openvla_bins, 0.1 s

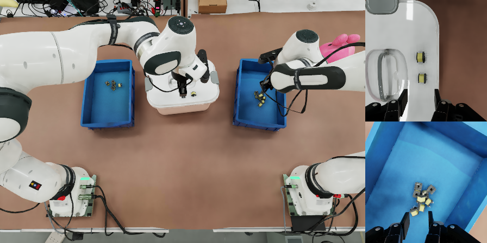R 404 -156 1034, 1 35 94, 93 -34 12, 33. L -5 -137 908, 0 35 94, 10 93 -35, 46. Camera 1040, -1 -35 -94

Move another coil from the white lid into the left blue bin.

128 128 128 128 128 128 93 129 128 130 128 128 128 130
